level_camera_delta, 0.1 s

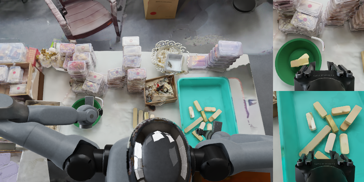R 417 1252 210, -2 94 34, 98 8 -18, 45. L -219 1158 310, 0 94 34, 100 0 0, 35. Camera 1329, 1 94 35, 100 -1 0

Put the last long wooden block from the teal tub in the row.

R491498512497517502501 L500500500500500500499
